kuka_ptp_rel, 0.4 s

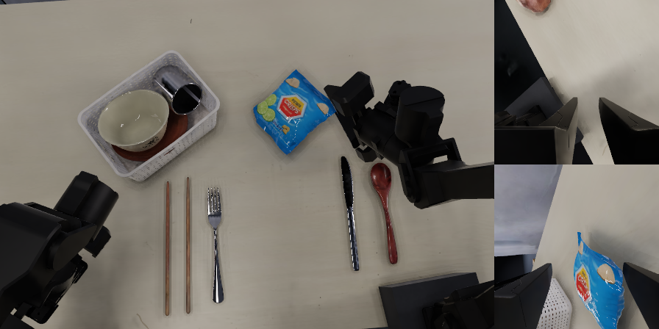R joints 4 108 28 48 -20 68, 395 -210 78, 78 40 -49, -35 -38 -86, 63. L joints -29 79 56 -85 -19 -82, 156 276 145, -10 43 -90, 75 -57 -35, 19. Camera 122 -5 769, 26 -4 -96, -17 -99 0

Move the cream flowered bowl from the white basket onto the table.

R: PTP_REL {A1 0.33, A2 -12.75, A3 8.81, A4 -27.23, A5 -1.00, A6 -5.45}
R: GRIP(63.8)
L: GRIP(19.2)
